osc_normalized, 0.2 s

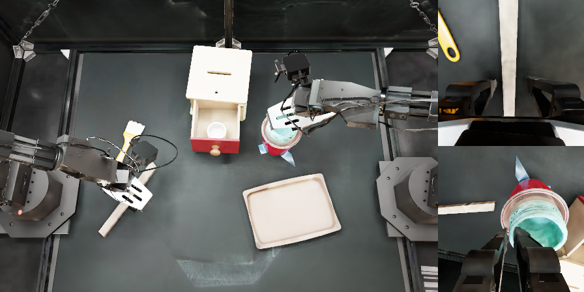R 146 -158 140, 22 1 -98, -27 96 -5, 5. L -9 242 14, -1 1 -100, -55 -84 0, 43. Camera -202 0 959, 33 2 -94, 1 -100 -2

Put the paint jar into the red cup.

[0.000, 0.000, 0.000, 0.000, 0.000, 0.000, 1.00, 0.000, 0.002, -0.003, 0.000, 0.000, 0.000, -0.25]
